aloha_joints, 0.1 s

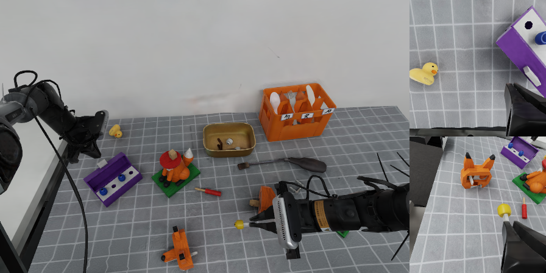R joints 27 94 -23 -73 -42 8, 199 -54 107, 13 78 -61, 97 2 23, 3. L joints 18 125 -94 -13 66 107, 418 375 84, 1 -18 -98, -100 -3 0, 0. Camera 11 42 616, 66 2 -75, -1 -100 -3
[0.321, 2.180, -1.645, -0.224, 1.158, 1.868, 0.00, 0.467, 1.644, -0.398, -1.280, -0.738, 0.135, 0.03]

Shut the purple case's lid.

[0.324, 2.179, -1.641, -0.217, 1.150, 1.873, 0.00, 0.469, 1.645, -0.406, -1.276, -0.733, 0.131, 0.00]
